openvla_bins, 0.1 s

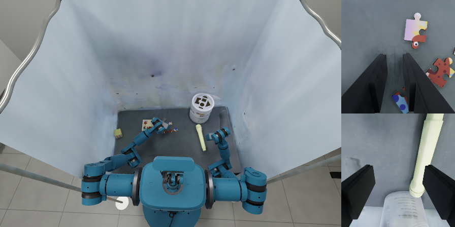R 327 190 1352, -4 27 96, -99 13 -8, 54. L -55 102 1506, 19 18 97, 88 40 -24, 17. Camera 1382, 0 -51 -86

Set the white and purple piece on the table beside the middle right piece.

128 128 128 128 128 128 192 106 123 132 129 115 106 54
